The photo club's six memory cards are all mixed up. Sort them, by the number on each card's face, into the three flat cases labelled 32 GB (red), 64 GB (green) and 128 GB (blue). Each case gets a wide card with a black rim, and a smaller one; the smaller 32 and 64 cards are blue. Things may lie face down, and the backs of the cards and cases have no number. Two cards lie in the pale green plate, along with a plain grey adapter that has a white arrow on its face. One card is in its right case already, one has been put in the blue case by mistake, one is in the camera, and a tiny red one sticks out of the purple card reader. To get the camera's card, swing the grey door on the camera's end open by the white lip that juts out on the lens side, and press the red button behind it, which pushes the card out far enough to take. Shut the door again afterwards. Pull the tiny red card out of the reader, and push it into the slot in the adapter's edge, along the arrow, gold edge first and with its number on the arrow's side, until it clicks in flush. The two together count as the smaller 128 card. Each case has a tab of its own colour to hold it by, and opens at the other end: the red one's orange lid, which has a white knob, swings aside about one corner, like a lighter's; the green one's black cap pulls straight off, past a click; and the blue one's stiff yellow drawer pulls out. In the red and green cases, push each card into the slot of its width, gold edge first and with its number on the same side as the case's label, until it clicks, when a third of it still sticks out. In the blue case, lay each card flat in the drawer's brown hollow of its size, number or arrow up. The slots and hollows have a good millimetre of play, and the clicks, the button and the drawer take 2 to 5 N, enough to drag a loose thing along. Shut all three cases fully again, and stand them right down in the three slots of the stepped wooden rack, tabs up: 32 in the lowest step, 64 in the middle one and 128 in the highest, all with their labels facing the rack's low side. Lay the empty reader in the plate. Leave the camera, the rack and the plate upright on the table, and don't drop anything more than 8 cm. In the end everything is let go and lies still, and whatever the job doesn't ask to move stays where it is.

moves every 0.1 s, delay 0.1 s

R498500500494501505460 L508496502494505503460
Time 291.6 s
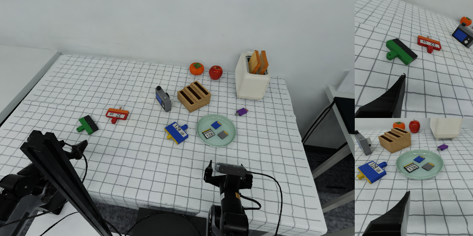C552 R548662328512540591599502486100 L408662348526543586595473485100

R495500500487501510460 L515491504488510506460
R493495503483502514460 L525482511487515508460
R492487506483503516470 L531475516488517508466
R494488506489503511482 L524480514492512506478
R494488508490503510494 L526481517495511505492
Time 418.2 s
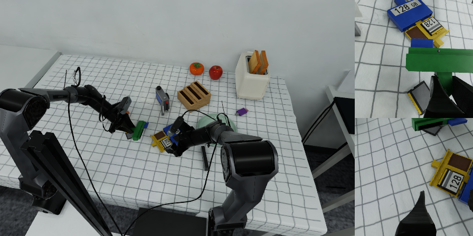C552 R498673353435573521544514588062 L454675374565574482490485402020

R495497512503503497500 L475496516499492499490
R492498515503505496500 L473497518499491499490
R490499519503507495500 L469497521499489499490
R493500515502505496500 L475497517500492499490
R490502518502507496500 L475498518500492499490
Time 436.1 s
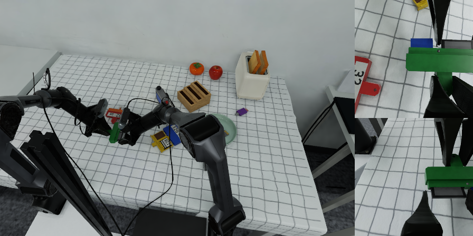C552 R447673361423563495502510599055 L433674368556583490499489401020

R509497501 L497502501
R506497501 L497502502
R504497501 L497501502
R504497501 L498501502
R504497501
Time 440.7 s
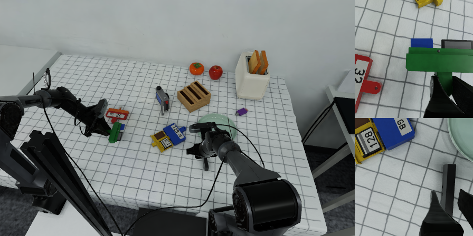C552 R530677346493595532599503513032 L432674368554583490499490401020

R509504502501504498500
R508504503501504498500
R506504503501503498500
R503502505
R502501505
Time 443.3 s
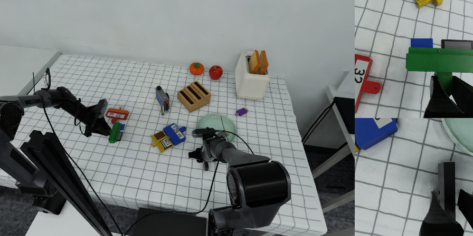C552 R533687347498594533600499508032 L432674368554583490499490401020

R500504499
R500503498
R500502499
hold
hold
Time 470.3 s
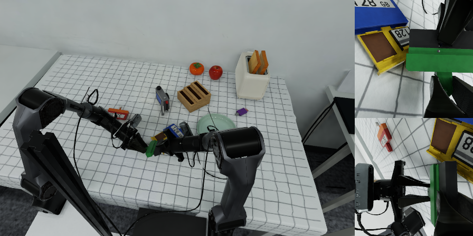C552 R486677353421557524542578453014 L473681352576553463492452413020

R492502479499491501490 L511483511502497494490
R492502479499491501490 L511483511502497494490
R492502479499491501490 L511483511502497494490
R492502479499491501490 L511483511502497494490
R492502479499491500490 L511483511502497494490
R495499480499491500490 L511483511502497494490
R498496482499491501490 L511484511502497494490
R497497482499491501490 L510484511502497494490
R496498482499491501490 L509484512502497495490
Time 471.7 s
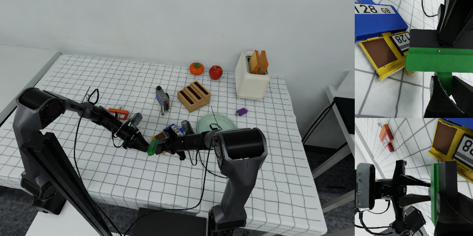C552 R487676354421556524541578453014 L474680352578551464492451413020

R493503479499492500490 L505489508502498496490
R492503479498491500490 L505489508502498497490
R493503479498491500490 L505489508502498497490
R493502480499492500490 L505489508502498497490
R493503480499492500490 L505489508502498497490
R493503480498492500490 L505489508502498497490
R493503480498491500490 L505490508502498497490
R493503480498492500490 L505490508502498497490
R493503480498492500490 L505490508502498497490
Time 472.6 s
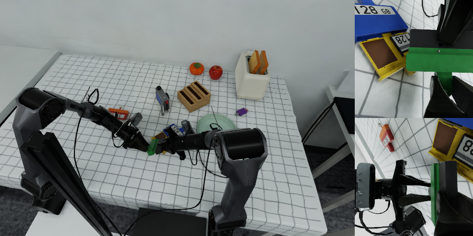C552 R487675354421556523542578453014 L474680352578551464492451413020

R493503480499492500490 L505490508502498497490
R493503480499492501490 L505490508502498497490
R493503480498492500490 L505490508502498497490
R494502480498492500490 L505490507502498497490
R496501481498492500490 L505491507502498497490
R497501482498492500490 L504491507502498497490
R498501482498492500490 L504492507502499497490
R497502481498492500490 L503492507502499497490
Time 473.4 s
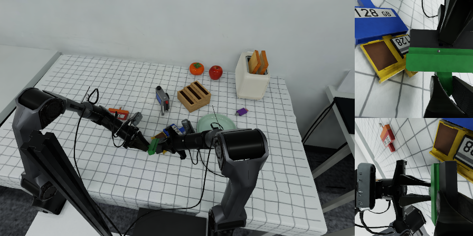C552 R488674355421556524541578454014 L475679353579551465492452413020

R496503480498492500490 L503494505
R495504480498492500490 L502495503
R495505479498492500490 L501496502
R494505479498492499490 L501496502
R494506479498492499490 L501497502
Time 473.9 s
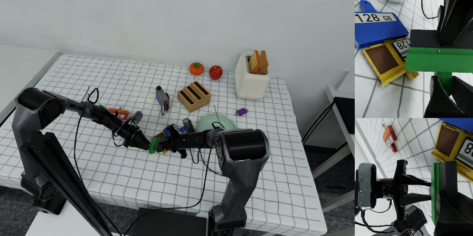C552 R488673355420555524541579454014 L476678354579550466492453412020

R494506479498492499490 L501497502
R494506479497492499490 L501498501
R494507479497492499490 L501498502
R494507478497492499490 L501498501
R495506480497492499490 L501498501
R495505482497492499490 L501498501
R495505482497492499490 L501498501
R495505481497492499490
R495506481497492500490
R495506480497492500490
R494506480497492500490
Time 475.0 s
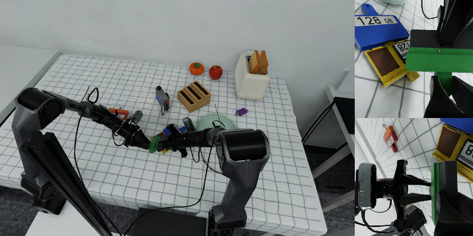C552 R489673356420555524541579454014 L476678354580550466492453412020

R494507480497492499490
R494507480497492499490
R494507480497492499490
R494507479497493500490
R494507479497493500490
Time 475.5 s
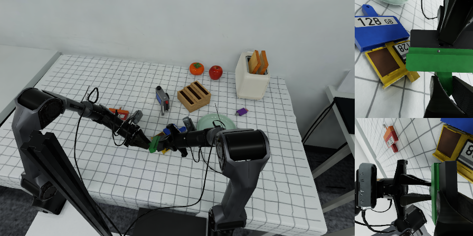C552 R489673356420555523542579455014 L476678354580550466492454412020

R494506481497492499490
R494506483497492499490
R494506483497493500490
R494506483497493500490
R494506482497493500490
R494506482497493500490
R494506482497493500490
R494507482497493500490
R494507482497493500490
R494506482497493500490
R494506484497493500490
R494506486497493500490
R494506485497493500490
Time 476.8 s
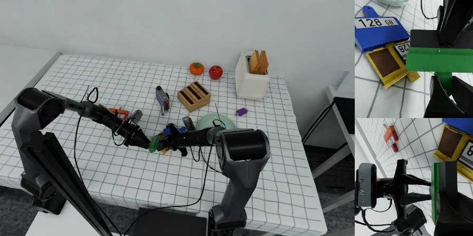C552 R489672356420555523542579455014 L476677355580549467492454412020

R495506485497493500490
R495506484497494500490
R495506484497494500490
R495506484497494499490
R495506484497494499490
R495506484497494499490
R495506484497494500490
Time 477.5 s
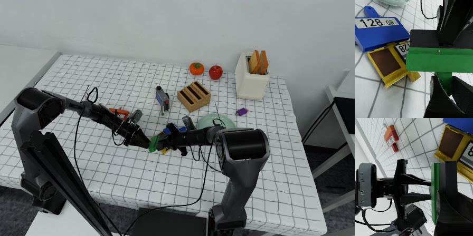C552 R488672357420555522542579455014 L476677355580550467492454412020

R494507484497494500490
R493507484497494500490
R492507485498494500490
R491507485498494500490
R491508485498494500490
R490508485498494500490
R490507485498494500490
R491507485498494499490
R491507485497494500490
R491506485497494500490
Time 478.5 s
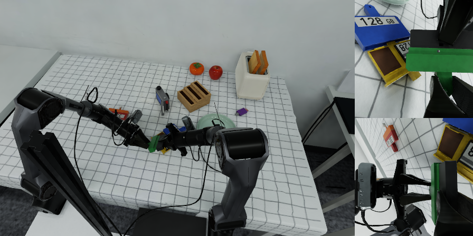C552 R488673357420556522542579455014 L475678355580550467492454412020

R492506485497494500490
R492506485497494500490
R491506485497494500490
R492506485498494500490
R492506485498494500490
R492506485498494500490
R492505486498494500490
R492505487498494500490
R492505488497494500490
R492504489498494500490
R492504489498494500490
R493504489498495500490 L501499499
R493504489498495500490 L501499499
R493504488498495500490 L501499498
R493504488498495500490 L501499499
R493504489498495500490 L501499498
R493504489498495500490 L501499499
R493504488498495500490 L501499499
R493504489498495500490 L501499498
R493504489498495500490 L501499499
R495503489498495500490 L501499498
R497503489498495500490 L502499498
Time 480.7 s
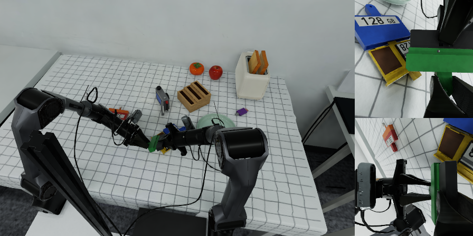C552 R488673357420556521543578455014 L475678355580550467493454412020

R497502489498495501490 L501499498
R497502489498495501490 L501499498
R497502489498495500490
R497503490498495500490
R496503490498496500490
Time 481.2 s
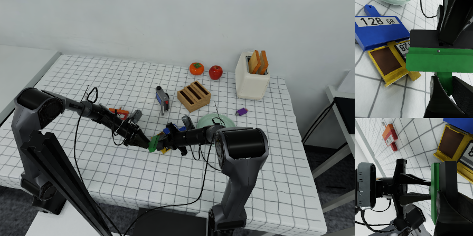C552 R488673357420556521543578455014 L476678355580550467492453412020

R496503490498496501490
R496503490498496501490
R496503490498496500490
R496503490498496500490
R496503490498496500490
R496503491498496500490
R496502493498496501490
R496502493498496501490
R496502493498496501490
R495502493498497500490
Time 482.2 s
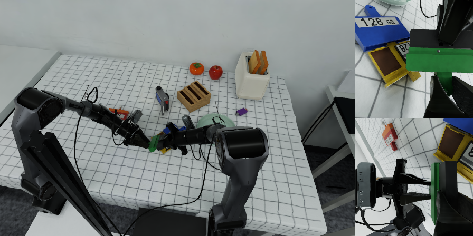C552 R488673357420556520544578455014 L476678355580550467493454412020

R495503493499497500490
R495503493499497500490
R495503492499497500490
R495503493499497500490
R495503493499497500490
R495503492499497500490
R495503493499497500490
R495502494499497500490
R495502496499497500490
R495502496498497500490
R495502496498497500490
R495502495498497501490
R495502494498497501490 L500500498
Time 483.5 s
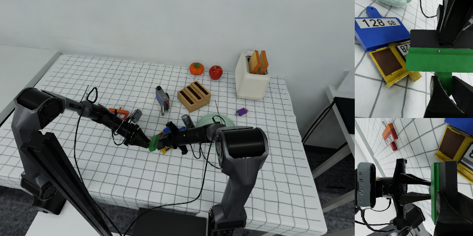C552 R488672357420557519544578456014 L476677356581549468493454412020

R495502494499497501490 L500500498
R495502494499497501490 L500501497
R495502494499497501490 L500501497
R495503494499497501490 L500501497
R495503494499497500490 L500501498
R495503493499497500490 L500500497
R495502495498497500490 L500500497
R495502497498497501490 L500501497
R494502497499497501490 L500501498
R494502497 L500500497
R495502496 L501500497
R495502496 L501500496
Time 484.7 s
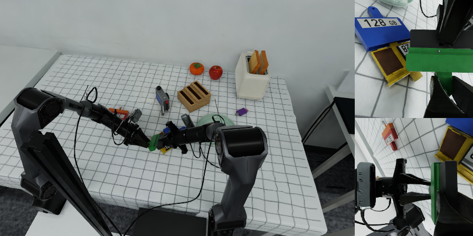C552 R488673358420557519545578456014 L476678356581550468494454412020

R495502496 L501500496
R495501495 L501500496
R495501495 L501500496
R495501496 L501500496
R495502496 L501500496
R495501495 L501500496
R495501497 L501500496
R494501499 L501500496
R494501499 L501500496
R495500498 L501500496
R495500497 L501500495
R495500497 L501500495
R495500497 L501500494
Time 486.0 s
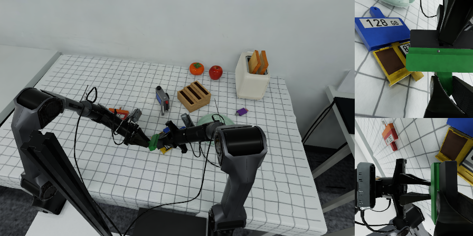C552 R488673359420557518545578456014 L475678357581550469495454412020

R495501497 L501500494
R495501497 L501500495
R495501497 L501500494
R494501497 L501500494
R493501497 L501500494
R492502497 L501500494
R491502497 L501500494
R491502497 L501500494
R490502497 L501499494
R491502496 L501499494
R491502496 L501499493499503500490
R491502496 L502499493
R491502496 L502499493
R491502496 L502499493
R492502496 L502499493
R492501496 L502499493
R492501496 L502499493
R492501496 L502499493
R492502496 L502499493
R492501497 L502499493
R492501498 L502499493
R492501499 L502499493
R492500500 L502499493
R492500499 L503499492499503500490
R493500499 L503499492499503500490
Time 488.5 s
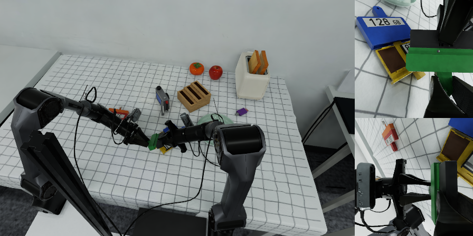C552 R487673359420557518545578456014 L475678357581550470495454411020

R493500499 L503499492499503500490
R493500498 L503499492499503500490
R493500498 L503498491499504500490
R493500498 L503498491499504500490
R493500498 L503498491499503500490
R493499498 L503498491499503500490
R493499498 L503498491499504500490
R493500498 L503499491499504500490
R492500498 L503498491499504500490
R491501498 L503498491499504500490
R491501498 L503499491499504500490
R491501498 L503499491499503499490
R491500498 L504498491499504499490
R491500498 L504498491499504499490
R491500498 L504498491499504499490
R491500498 L504498491499504499490
R491500498 L504498491499504499490
R491500498 L504498491499504499490
R491500497 L504498491499504499490
R491500497 L504498491499504499490
R494499498 L504498491499504499490
R496498498 L504498491499504499490
R497498498 L504498491499504499490
R498497499 L504498491499504499490
R498497499 L504498491499504499490
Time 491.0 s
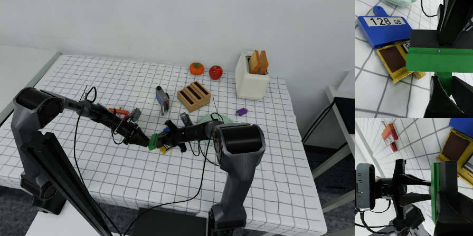C552 R487673359420557517545578456014 L475678357581550470496454411020

R498497499 L503498491499504499490
R497498499 L503499491499504499490
R497498499 L503499491499503500490
R497498499 L502499491499504500490
R497498498 L502499491499504500490
R497498499 L502499491499504500490
R497498499 L502499491499504500490
R497498499 L502499491499504500490
R497498499 L502499491499504500490
R497498500 L502499491499504500490
R498497502 L502499491499504500490
R498497502 L502499491499504500490
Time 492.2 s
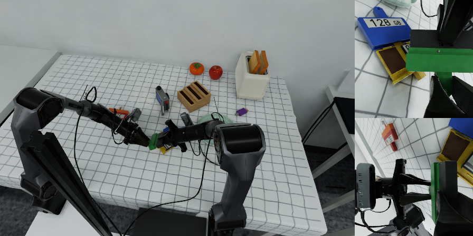C552 R488673360420557517545578456014 L475678357581550470496454411020

R498497502 L502499491499504500490
R497498501 L502500490499504500490
R497498501 L502500490499504500490
R497499501 L502500490499504500490
R497498501 L502500490499504500490
R497498501 L501500490499504500490
R497499501 L501500490499504500490
R497499500 L501500490499504500490
R497499500 L501500489499504500490
R497498502 L501500489499504500490
R497498504 L501500489499504500490
R497498504 L501500489499504500490
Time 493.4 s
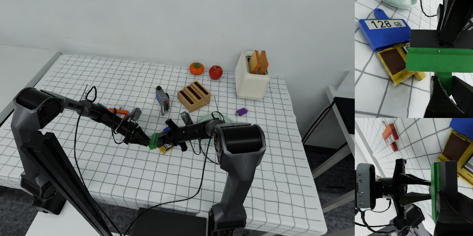C552 R488672360419557517546577456014 L475677358581550471496454411020

R497498504 L501501489499504500490
R498498503 L501501489499504500490
R497498502 L501501488499504500490
R497498502 L501501488499505500490
R497499502 L501501488499505500490
R497499502 L501501488499505500490
R497498502 L501501488499505500490
R498498504 L501501488499505500490
R498498506 L501501488499505500490
R498498506 L501501488499505500490
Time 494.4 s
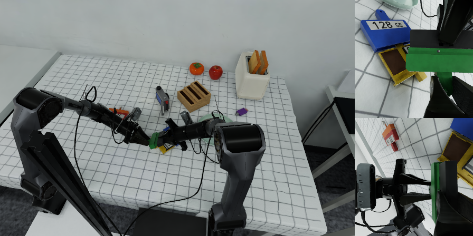C552 R488672361419557516546577456014 L475677358582550471496454411020

R498498505 L501501488499505500490
R498498504 L501501487499505500490
R498498504 L501501487499505500490
R498498504 L501501487499505500490
R498498504 L501501487499505500490
R498498504 L501501487499505500490
R498498504 L501501487499505500490
R497498504 L501501487499505500490
R496499505 L501501487499505500490
R495499504 L501501487499505500490
R494499504 L501501487499505500490
R494499504 L501501487499505500490
R494500504 L501501487499505500490
R494500504 L501501487499505500490
R494500504 L501501486499505500490
R494499504 L501501486499505500490
R494499504 L501501486499506500490
R494499504 L501501486499506500490
R494499504 L501501486499505500490
R494499504 L502501486499505500490
R494499504 L502501486499506500490
R494499505 L502501486499506500490
R494499506 L502501486499505500490
R494499507 L502501486499505500490
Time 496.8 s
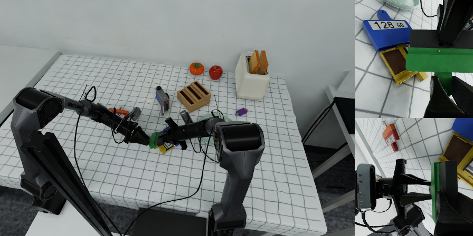C552 R488672361419557515546577456014 L475677359582550472497454411020

R494498507 L502501486499506500490
R494498506 L502500485499506500490
R494498506 L502500484498506500490
R495498505 L502500484498506500490
R495498505 L502500484498506500490
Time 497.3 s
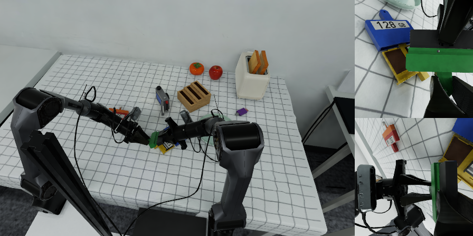C552 R487672362419557515546577456014 L475677359582550473498454411020

R495498505 L502500484499506500490
R495498505 L502500484499506500490
R495498505 L502500484499507500490
R495498505 L502500484498507500490
R495498505 L502500484498506500490
R495498505 L502500484498506500490
R495498504 L502500483499507500490
R495498504 L502500483499507500490
R494499504 L502500483498507499490
R493499504 L502500484499507500490
R493499504 L502500483499507500490
R493499504 L502500484499507500490
R494499502 L501501487499505500490
R495499504 L501501488497504500490
R496499505 L502501489497503501490
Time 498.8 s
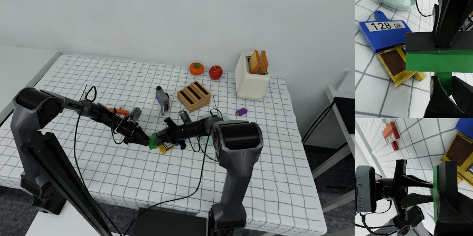C552 R487672362419557514547577457014 L475677358581550471495456410020

R496499505 L502501489497503501490
R496499505 L502501489497503501490
R496499505 L502501489497503501490
R496499505 L502501489497503501490
R496499505 L502501489497503501490
R497499504 L502501491497502501490
R498499503 L501502494
R499499501500503500490 L501502495498501501490
R500499500501503499490 L501502497
R500499499 L501502499499500500490
R501499499 L501502501
L500503502
L500504502498498502490
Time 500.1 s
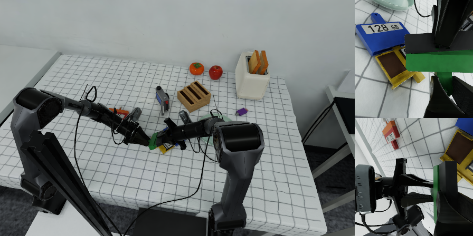C552 R487672361419557515547578458014 L476677357581549470492458410020

R500501502 L500504502498498502490
R500501502 L500504502497498502490
R501501502 L500505502497498502490
R501501502 L499504502497498502490
R500501502 L499504502497498502490
R500501502 L500504502497498502490
R500501502 L500505502497498502490
R500501502 L499505502497498502490
R503500501 L499504502497498502490
R504499501 L500504502497498502490
R505498500 L500505502497498502490
R505497499 L499505502498498502490
R504498498 L498505502498497502490
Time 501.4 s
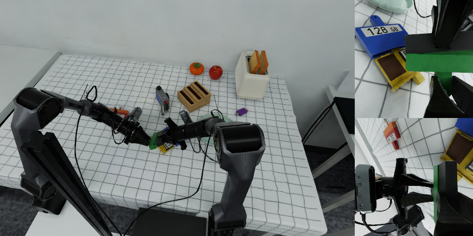C552 R487671360419557515546578458014 L476676357582549469491457410020

R504498498 L498505502498497503490
R503498498 L497506503499498503490
R503498498 L497506503
R503498499 L496506503
R502498500 L496505503
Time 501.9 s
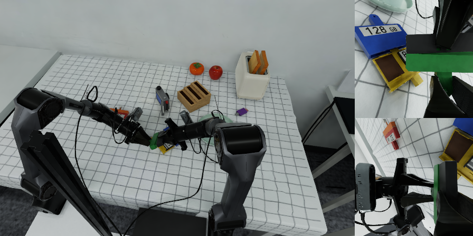C552 R488671360419557516546577457014 L477676357582548469492455411020

R502498500 L496505503
R502498500 L497505503
R502498500 L497505502
R502499500 L497504502
L497504502
L498504502
L498504502
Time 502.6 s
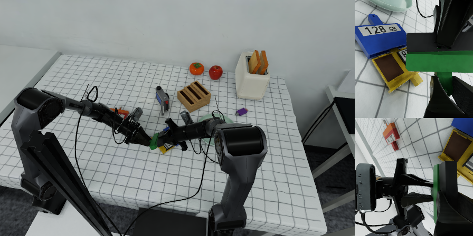C552 R488671360420558517547577457014 L477676357581549469492456411020

L498503502
L499502502
L499502502
L499502502
L499501502
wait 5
R498499500501500500490
R497500500502502499490
R496501500502503498490
R496502500502503498490
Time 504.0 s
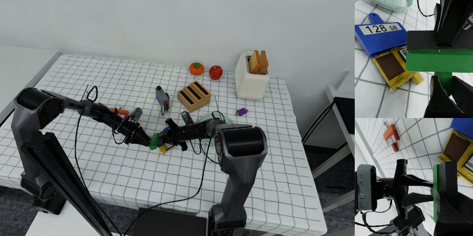C552 R488671360421558519546577456014 L476676357581549469492456410020

R494503500
R492504500
R490504500
R489505499 L502499499
R490504498 L502499498
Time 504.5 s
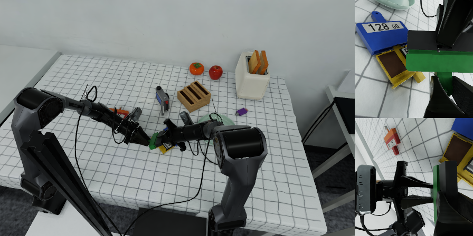C552 R487672361423559523547578458014 L476677358581550470494456410020

R490503498 L503499498
R491503497 L503498497
R491502497 L502498498
R492502497 L502498498
R492502496 L502498498
